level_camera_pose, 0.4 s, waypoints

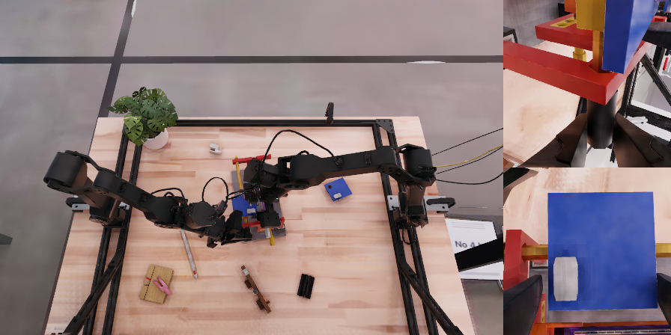R -7 907 314, -49 87 -7, -15 0 99, 69. L -24 919 222, 86 48 -14, 50 -86 8, 15. Camera 1029, -1 90 43, 100 1 0
R498727329451587493485500599069 L494730305586548486550414508015

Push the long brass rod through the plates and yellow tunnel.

R498727328451587493485500599068 L494730306586548486550414508000
